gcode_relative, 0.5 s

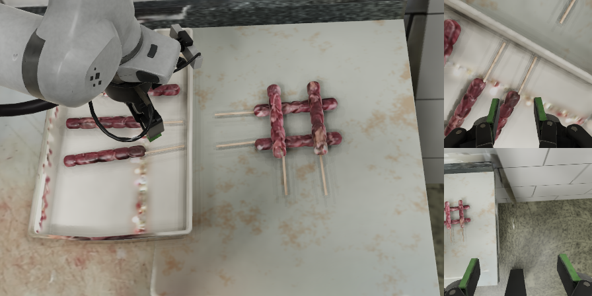R 350 -315 551, 48 1 -88, 0 -100 -1, 91. L 471 255 86, 0 1 -100, -82 -57 0, 45. Camera -8 5 856, 48 14 -86, 6 -99 -12

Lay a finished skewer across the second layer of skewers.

T1 G91 G1 X0.0 Y0.0 Z0.0 A0.0 B0.0 C0.0 S90.7
T2 G91 G1 X-8.8 Y54.9 Z-9.1 A-0.3 B-0.2 C-13.9 S44.0
